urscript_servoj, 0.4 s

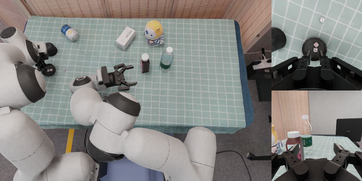R joints 71 54 -24 -98 -40 79 101, 443 -52 135, 15 -99 1, -99 -15 0, 85. L joints 10 29 11 -116 -9 145 59, 561 464 67, 0 0 -100, -98 -22 0, 21. Camera 39 -48 1071, 32 -1 -95, -6 -100 -1
servoj([1.2410, 0.9384, -0.4203, -1.7079, -0.7045, 1.3770, 1.7553]) # right
rq_move(1) # right
servoj([0.1707, 0.5112, 0.1904, -2.0250, -0.1589, 2.5233, 1.0378]) # left
rq_move(192) # left

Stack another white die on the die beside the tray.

rq_move(0) # right
servoj([0.1763, 0.5455, 0.1844, -2.0210, -0.1697, 2.5523, 1.0371]) # left
rq_move(191) # left
